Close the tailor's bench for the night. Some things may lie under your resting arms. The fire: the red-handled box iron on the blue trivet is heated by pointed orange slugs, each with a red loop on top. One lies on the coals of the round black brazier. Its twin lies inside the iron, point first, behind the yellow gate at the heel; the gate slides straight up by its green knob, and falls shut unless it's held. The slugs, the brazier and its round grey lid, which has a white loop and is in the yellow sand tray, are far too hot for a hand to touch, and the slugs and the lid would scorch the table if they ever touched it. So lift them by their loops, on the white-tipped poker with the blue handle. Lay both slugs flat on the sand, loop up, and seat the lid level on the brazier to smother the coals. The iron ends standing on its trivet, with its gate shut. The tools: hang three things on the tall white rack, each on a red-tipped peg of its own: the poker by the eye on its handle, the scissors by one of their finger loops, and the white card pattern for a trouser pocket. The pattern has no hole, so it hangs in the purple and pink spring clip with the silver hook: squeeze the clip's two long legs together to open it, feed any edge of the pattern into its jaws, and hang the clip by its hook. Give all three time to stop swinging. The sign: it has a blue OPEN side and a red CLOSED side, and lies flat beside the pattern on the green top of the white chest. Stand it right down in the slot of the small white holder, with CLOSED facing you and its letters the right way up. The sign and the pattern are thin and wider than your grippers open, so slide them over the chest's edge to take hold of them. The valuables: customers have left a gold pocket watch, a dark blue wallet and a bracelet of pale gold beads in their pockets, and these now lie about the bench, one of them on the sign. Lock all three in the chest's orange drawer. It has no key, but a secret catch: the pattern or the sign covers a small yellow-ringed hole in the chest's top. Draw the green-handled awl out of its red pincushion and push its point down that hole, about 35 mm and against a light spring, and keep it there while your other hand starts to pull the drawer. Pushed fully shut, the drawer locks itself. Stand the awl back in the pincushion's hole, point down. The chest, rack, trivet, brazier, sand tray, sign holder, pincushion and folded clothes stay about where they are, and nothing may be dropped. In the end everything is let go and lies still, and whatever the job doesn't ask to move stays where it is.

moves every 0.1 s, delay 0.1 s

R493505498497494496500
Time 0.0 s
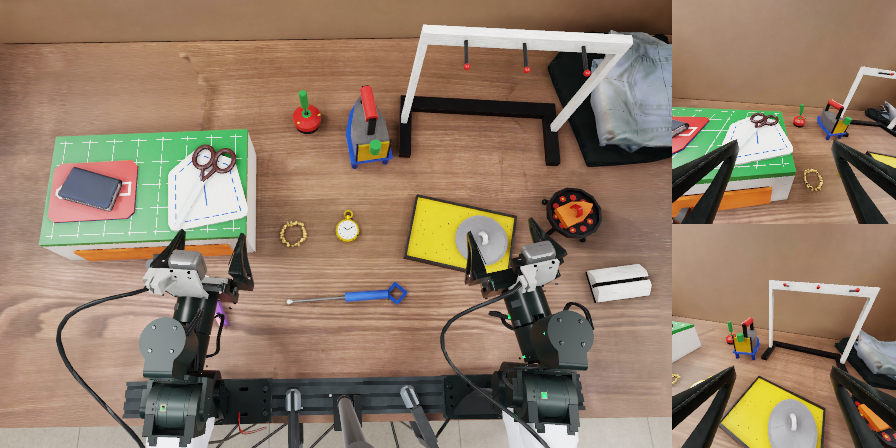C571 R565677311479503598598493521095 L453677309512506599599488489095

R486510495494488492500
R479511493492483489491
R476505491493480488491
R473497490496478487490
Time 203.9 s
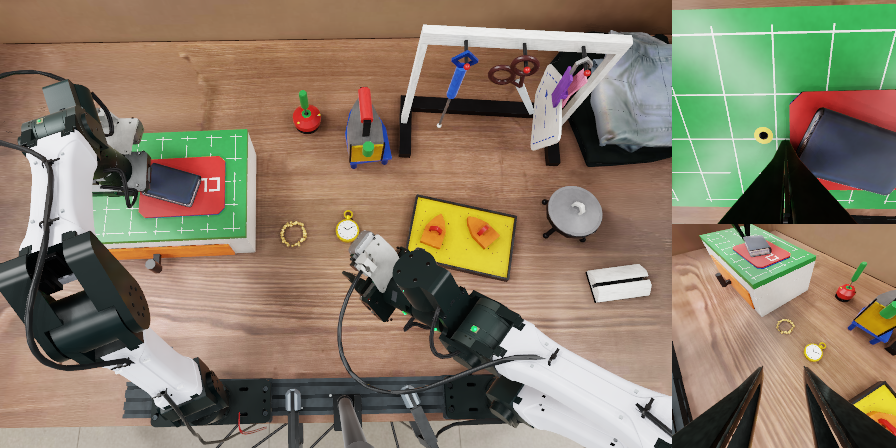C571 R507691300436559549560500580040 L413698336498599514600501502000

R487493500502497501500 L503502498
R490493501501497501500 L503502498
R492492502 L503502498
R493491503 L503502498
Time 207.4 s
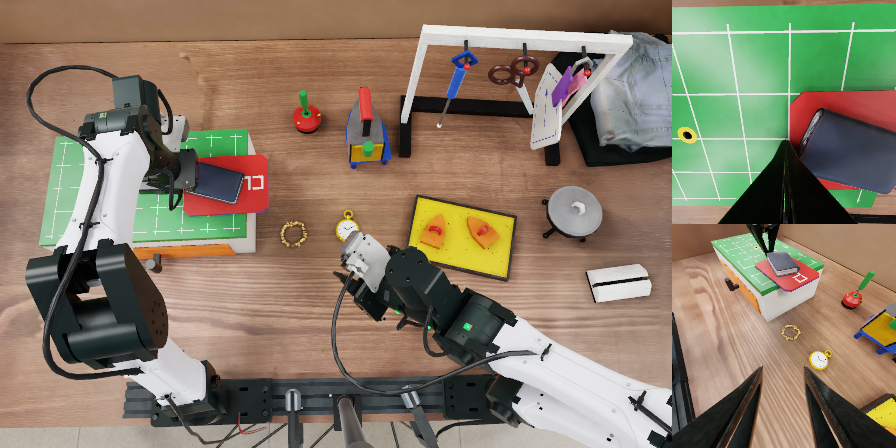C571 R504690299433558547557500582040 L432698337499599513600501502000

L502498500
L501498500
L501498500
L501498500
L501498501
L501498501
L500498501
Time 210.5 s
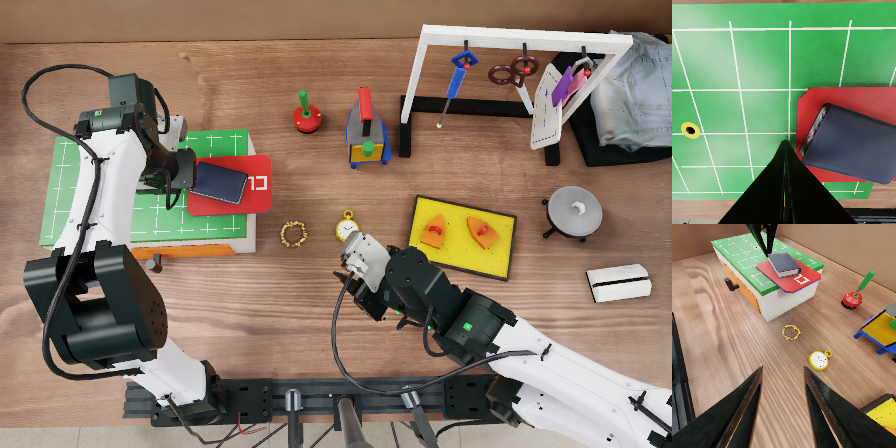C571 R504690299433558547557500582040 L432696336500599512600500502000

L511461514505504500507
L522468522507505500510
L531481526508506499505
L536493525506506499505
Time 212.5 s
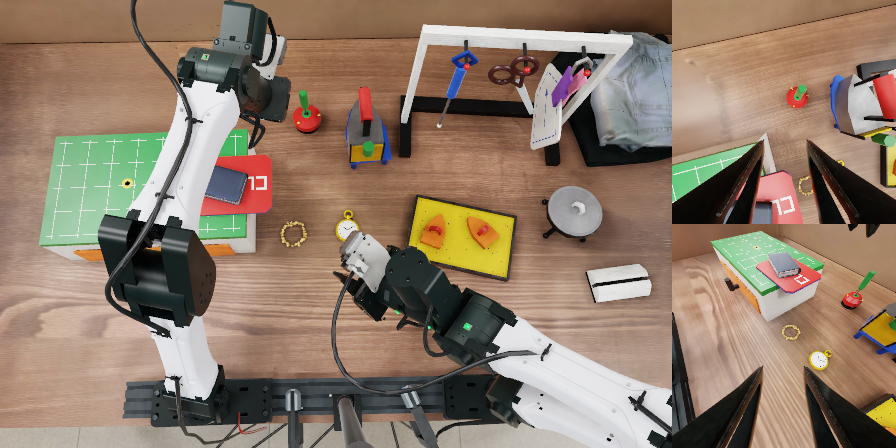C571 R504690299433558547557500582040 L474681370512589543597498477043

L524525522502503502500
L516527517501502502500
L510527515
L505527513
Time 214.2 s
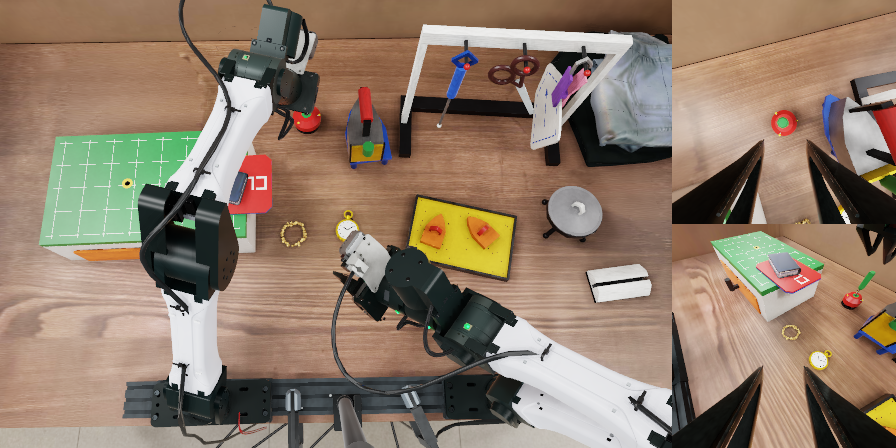C571 R504690299433558547557500582040 L484691380516587548596498472043

L499510501
L499504501
hold
hold
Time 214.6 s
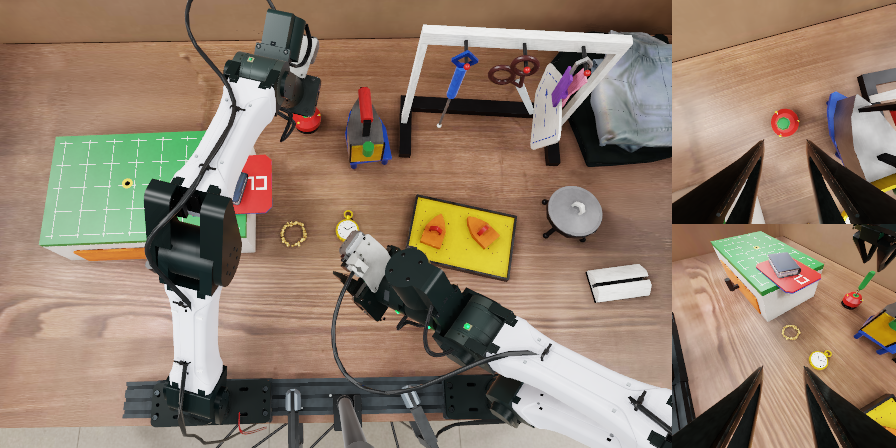C571 R504690299433558547557500582040 L484694381514588546596499472043

hold
hold
L501510505501500501500
L502518508
L501521505
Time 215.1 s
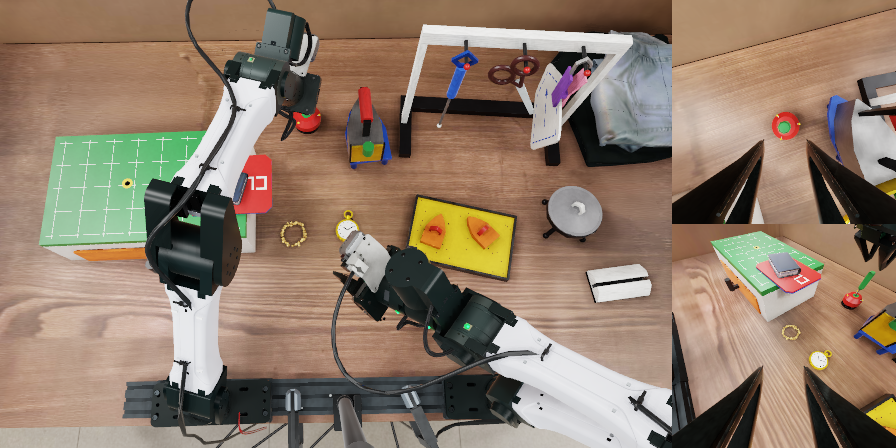C571 R504690299433558547557500582040 L485694382514586549596500472043

L500524502
L500521503
L500519503
L500516502
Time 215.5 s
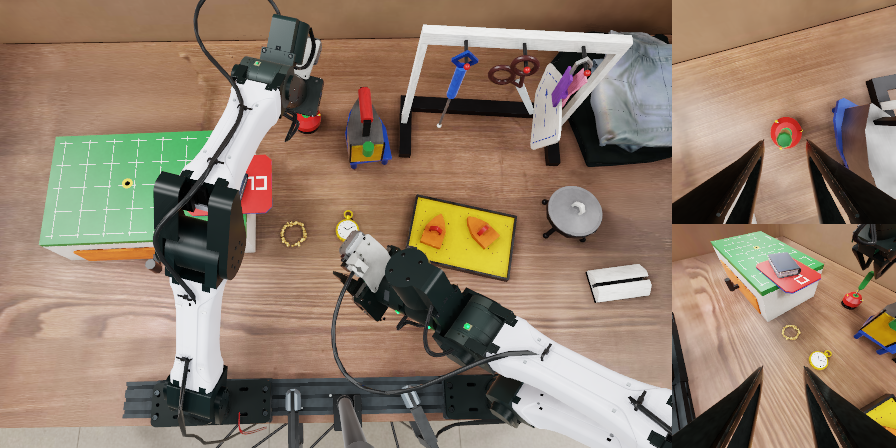C571 R504690299433558547557500582040 L485699384513586549596500472043

L500513502500500501493
L500511503500500501493
L500513501
L500516499
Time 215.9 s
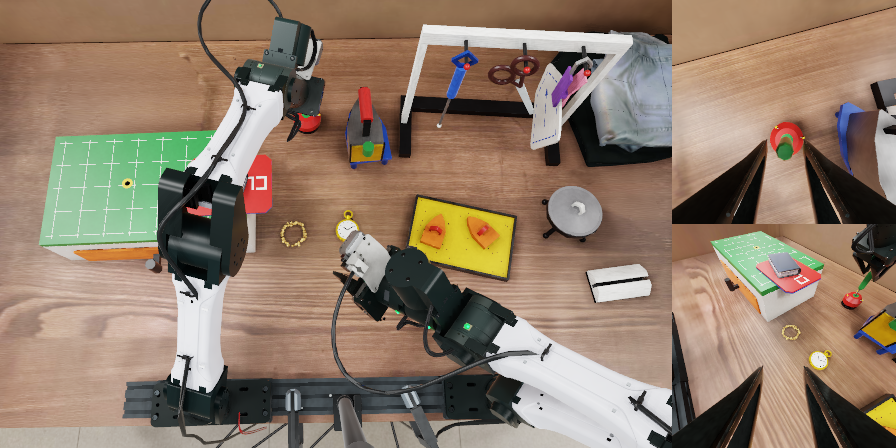C571 R504690299433558547557500582040 L486702386513586550596501473037

L500515501
L500509501
L500505500
L500502500
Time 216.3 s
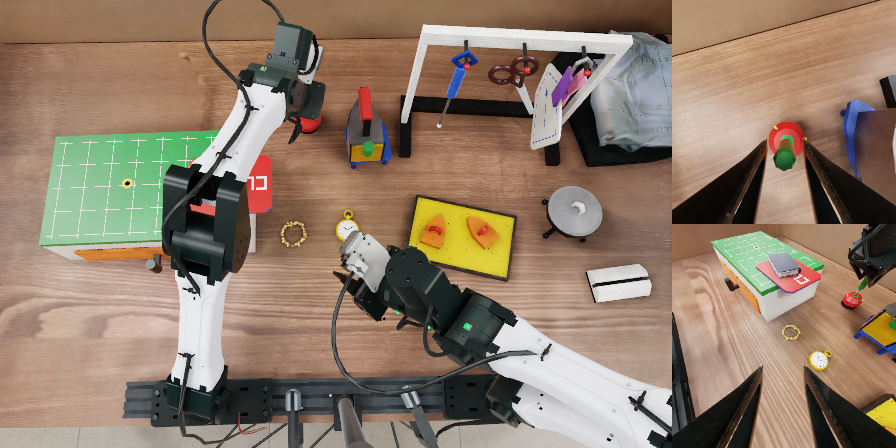C571 R504690299433557547557500582040 L486706386513587548596501473037

hold
hold
L500501500500500500464
L500501500500500500464
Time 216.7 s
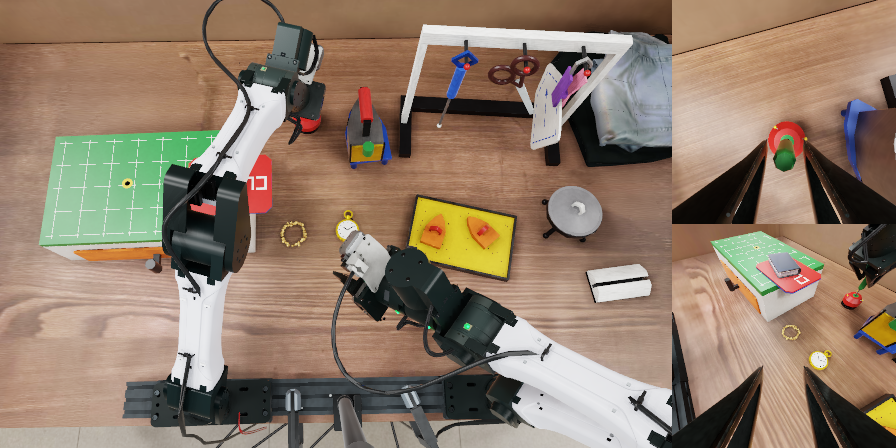C571 R504690299433557547557500582040 L486706387513587548596501473026

L500501500500500500484
L499502500500500500485
L499502500500500500485
L499502499
L499502499
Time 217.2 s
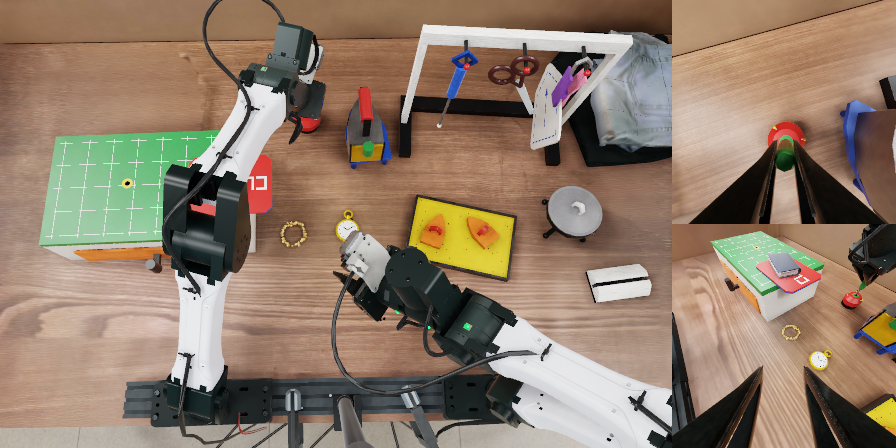C571 R504690299433557547557500582040 L486706387513586549596501473016

L499502499
L499502498
L499502499
L499502499
L499502498
L499502498
L499502498
hold
hold
hold
L499501499
L499501499
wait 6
L500492499
L500483499
L500473500
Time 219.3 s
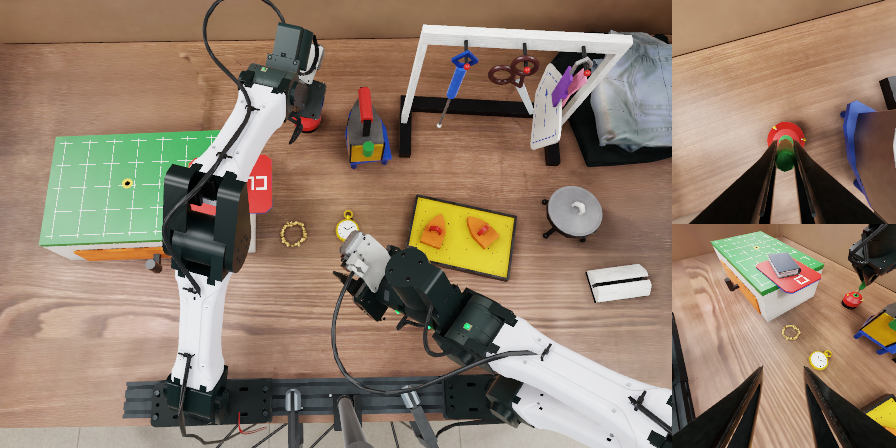C571 R504690299433557547557500582040 L486706386513587548596501473016

L501464503
L502455509505500498490
L503448513507500498490
L504456514508500498490
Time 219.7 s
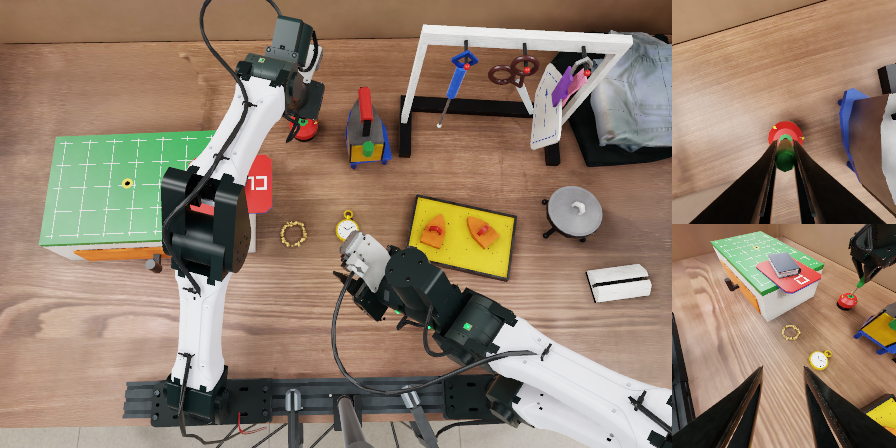C571 R504690299433557547557500582040 L485702383511590542596501472016

L504470513507500498490
R485503500 L492474503505498498490
R471506499501499501500 L480467497505497498490
R460508499 L473460490505496499490
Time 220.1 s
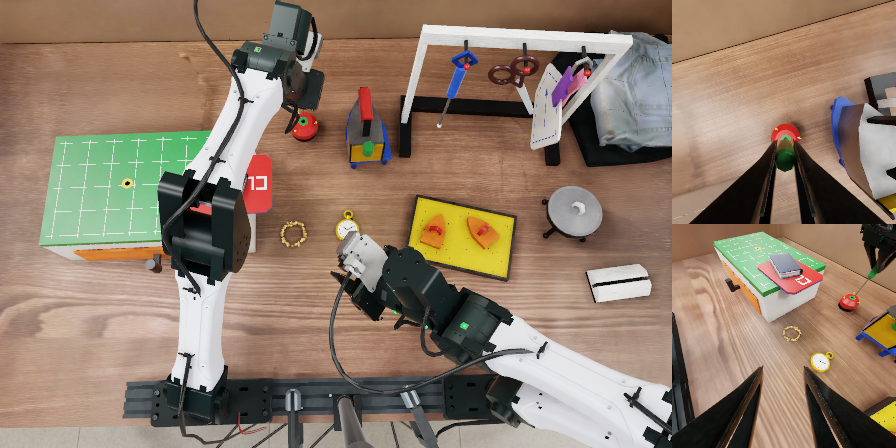C571 R501690299432557546556500583040 L485697384511589543596501473016

R470505500 L473454494507496498490
R470503502500502502500 L473448493509495498490
R465502502501502503500 L473451488508496498490
R459505501501501503500 L470454485507496499490
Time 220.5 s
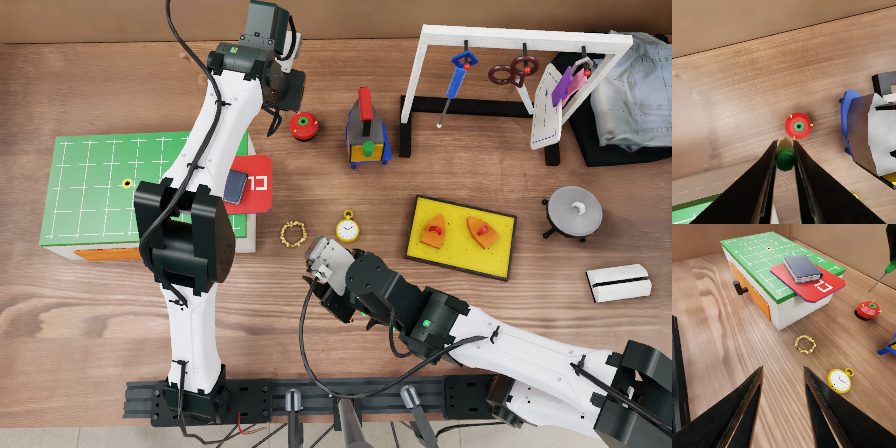C571 R489693299430556544553499585040 L476691379509589544597501478016

R470505500 L475459490507497499490
R470505501 L474461489506497499490
R465504501500502502500 L472463485505497499490
R457504501501501503500 L468462482505496499490
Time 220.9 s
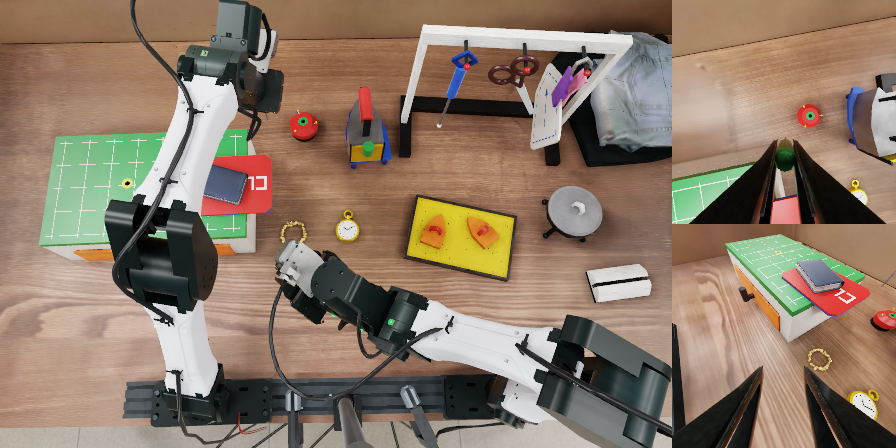C571 R477695299429555544552499585040 L467685375507589545599501483016

R469505500 L474463487507497499490
R469505500 L475463487507498499490
R465505500500501502500 L474466484506498499490
R458506499 L468467481506497499490
